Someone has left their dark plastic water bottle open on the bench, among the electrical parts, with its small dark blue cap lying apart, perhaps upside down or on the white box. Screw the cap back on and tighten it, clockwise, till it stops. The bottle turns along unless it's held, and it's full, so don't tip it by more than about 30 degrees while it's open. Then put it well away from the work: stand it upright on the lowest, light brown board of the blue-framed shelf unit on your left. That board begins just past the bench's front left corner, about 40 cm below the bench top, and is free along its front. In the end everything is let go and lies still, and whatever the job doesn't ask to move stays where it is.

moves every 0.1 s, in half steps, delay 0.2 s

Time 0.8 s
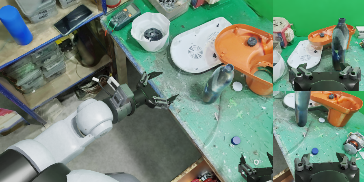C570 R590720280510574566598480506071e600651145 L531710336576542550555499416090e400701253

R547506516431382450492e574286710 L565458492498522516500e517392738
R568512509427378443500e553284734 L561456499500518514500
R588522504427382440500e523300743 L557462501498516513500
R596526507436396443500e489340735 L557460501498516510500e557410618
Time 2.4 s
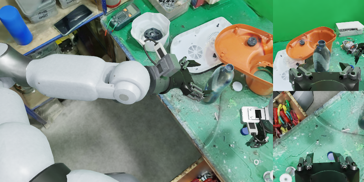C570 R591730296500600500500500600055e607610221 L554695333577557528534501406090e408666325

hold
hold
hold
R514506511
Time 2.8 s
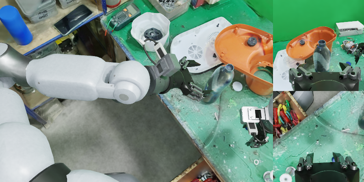C570 R591730296500600500500500600055e607611221 L554695333577557528534501406090e408666325

R527510524
R556520549
R577526567
R570522560
R549514541
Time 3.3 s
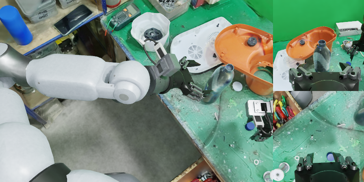C570 R598733303500600499499501600055e606613226 L554695333577558528534501406090e408666325

R522506520
R508502506
hold
hold
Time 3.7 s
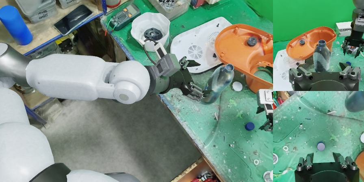C570 R606736310500600500501500600055e604618232 L554695333577558528534501406090e408666325

hold
R494524497 L516512504
R489546494 L531526512
R487564490499502501493 L559550520
R489568489497502500493 L579566532499498501500e575518525
R496554493497500500495 L569560528e566500528
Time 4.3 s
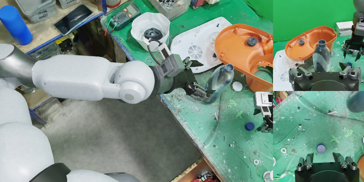C570 R605740310500600500500500600055e604620232 L557697334577557528534501406090e410668325

R500538497 L549542525
R506516500501500499463e503518497 L537530515
R501506499501500499463e504512493 L530524510
R497506494499502501475 L517512506500500500460e515482516
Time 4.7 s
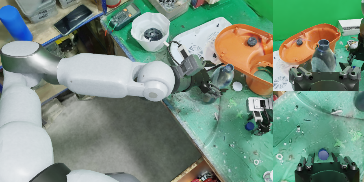C570 R604750309500600499500501600043e603627235 L571709340576558528535500406090e423670329

R497506494499502501483 L506502503500500500460e506476514
R499504496499500501483 L500498503501500501461
R499504496500500500483 L500500500500500500472
R497506494 L500500500500500500472
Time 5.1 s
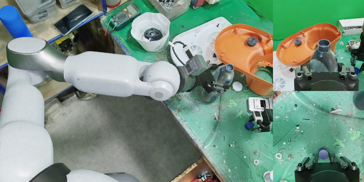C570 R604750309500600499501501600030e603628234 L574711341576558528535500406068e427669331

R496506496 L500500500500500500472
R497488494500494500490
R499472496499488499490
R496432499500478497490
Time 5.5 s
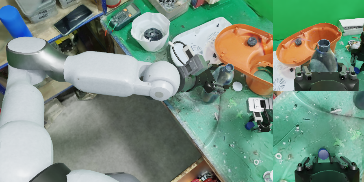C570 R604750309500600500500500600030e603627233 L574711341576558528535500406068e427669331

R490404501501472496490 Le501470516
R484402501504444490490 L499488496503502500490e500458520
R477412503506418486490 L496476493504504501490
R466406497504410487490 L488460470508510500490
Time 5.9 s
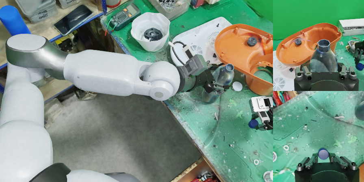C570 R603736309503600500480501598030e604618230 L574711341576558528535500406068e426666332

R463392494504410487490e503436452 L481448452511516500490
R459386495506410486490e505442445 L470464429523532503490e463446508
R451390498504410487490 L464480415532546505490e456438507
R442396498504410487490 L457500413530544507490
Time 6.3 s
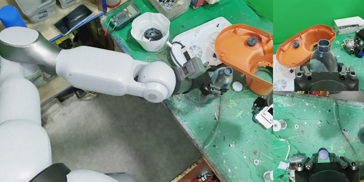C570 R598719309511599506430503571030e604605224 L570706336577559526529504404068e424661334

R439402498504410487490 L460502416525538506490
R427408494504410487490 L472500437517526503490
R434400478502398479490e360312475 L482498459511516503490
R423400467500390477490e404374448 L493494482506508500490e500476506
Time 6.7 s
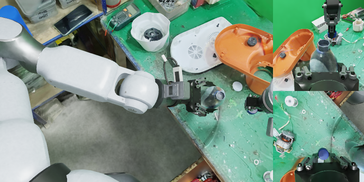C570 R583697311510597520401508511030e599588216 L562705319581558514497527404068e415651334

R406406467500388477490e438418437 L500492492e504474507
R398418471500394480490e452440443 L501494499
R401426479502404484490e451448453 L503494497
R435450488503438492490 L503494497
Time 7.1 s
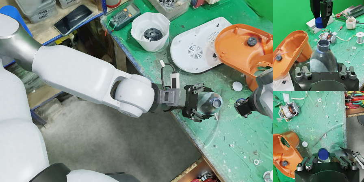C570 R568681308506596528419521446030e583566210 L560705315581558512492530405068e414648334

R463470494503464494490 L503494497
R483488497500484497490e477484494 L503494497e506482506
R493494499e482488498 L503494497e506482506
L504492499
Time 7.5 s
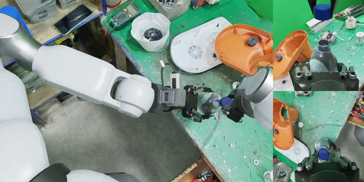C570 R555672305500595531449526418030e577560204 L560705315581558511492530405068e415647335

L503494497
L503494497
L503494497
L503494497
L503494497
L503494497
L501496499
L501496499
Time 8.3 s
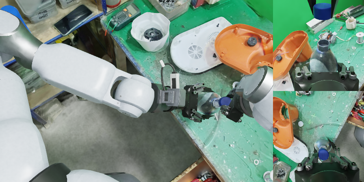C570 R555671305500595531450526418030e575558204 L560705315581558511492530405068e415645335

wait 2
R500520506
R500538511
R496558513
R496562516
R496550510
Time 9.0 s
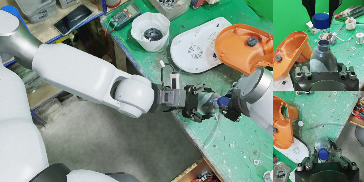C570 R555676307500595531450527418030e576560207 L560704315581558511492530405068e415645335

R499534507
R501522507
R501520507
R501512504
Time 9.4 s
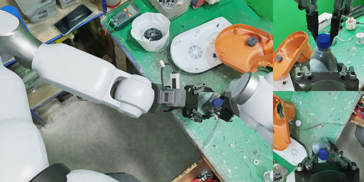C570 R554684309499595531450526417030e578563213 L560704315581557512492530405068e415645335

R503508503 L503498497
R503504503 L503496497
R503504503 L503496497
R503506503 L503496497
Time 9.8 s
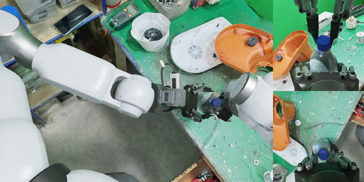C570 R554686309499595531450526418030e578564215 L560705316581558512492530405068e415645335

R501506501 L503496497
R503504500 L504496496
R503504500 L504496496
R503504500500530508490 L501496496
R503504500500558517490 L501496496
R503504500500564520490 L501496496
R503504500500564520490e482488507 L503496497
R501502499500566520490e465478510 L503496497
R503500500498566518490 L503496497
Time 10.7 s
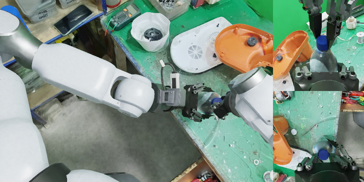C570 R555685310499595531423519440030e581566214 L560705316581558512492530405068e415645335

R503502500500564520490 L503496497
R501502501500564520490
R501502501500566520490
R500504503500564520490e508508506
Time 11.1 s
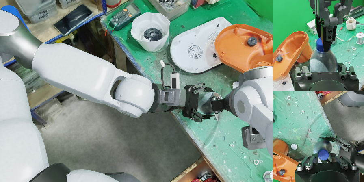C570 R555685310499595531400502491030e575562216 L561704315581557511492530405068e415645335

R500506503500564520490e528520503
R497506503498566521490
R499504501498566521490
R500500503500564520490e531522497
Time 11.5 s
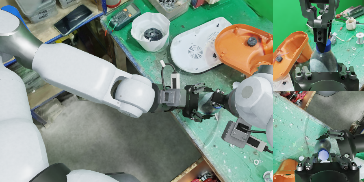C570 R556686310500595531410487540030e575562216 L561704315581558512492530405068e415645335

R501500501500564520490e545532495
R497500500500566523490
R499500501500566523490
R499502501498566521490e533528499
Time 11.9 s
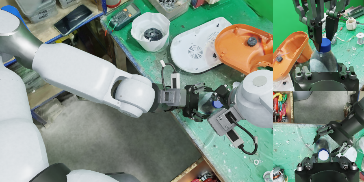C570 R557686310500595530443475578030e580566216 L561704315581557512492530405068e415645335

R499506504498566521490e540536500
R497508506500566523490
R500500500500500500490
R500500500500500500490
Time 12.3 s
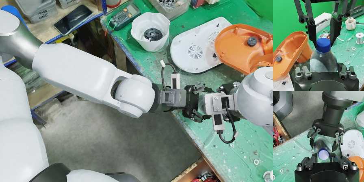C570 R557686310500596529486471595031e585570216 L561704315581558511492530405068e415645335

R499502499499518504490
R497504500500508503490
hold
hold
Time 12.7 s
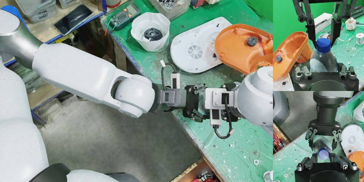C570 R557686310501596530499471596031e586571215 L561704315581557511492530405068e415645335

R499502501500524508490
R497502500500550517490
R497502500500560520490
R497500500500560520490
R496500501500532511490e497498500
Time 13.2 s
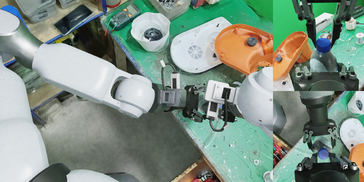C570 R558687310500596530519471594031e588572215 L561704315581558511492530405068e415645335

R497500503500506503490e486486503
hold
hold
hold
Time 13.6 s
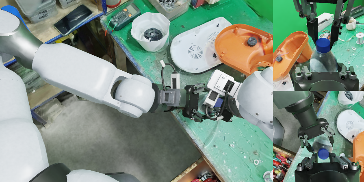C570 R558687309500596529545474585031e589573215 L561704315581557512492530405068e415645335

R497500500500524508490
R497500500501548516490
R500500500500500500490
R500500500500500500490
R499502499500516506490
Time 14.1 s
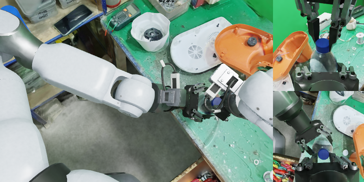C570 R557687309499595530561477575031e589573215 L561704315581558512492530405068e415645335

R499502499500508503490
hold
hold
hold
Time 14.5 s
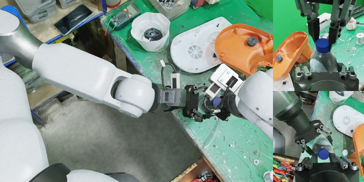C570 R557687309500595530561477575031e588572215 L561704315581557512492530405068e415645335

R499502499500516506490
R499500499500532511490
R500500500500536511490e463468505
R503500500500536511490e466470505
R503500500500522506526 Le504484504
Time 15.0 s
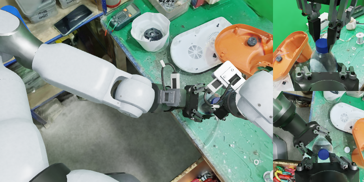C570 R557687309499595530574480565031e586571215 L561704315581558511492530405068e415645335

R504500499499506501526 Le504484504
R501498499500500500520
R503498500500500500505 L496506499
L497504500
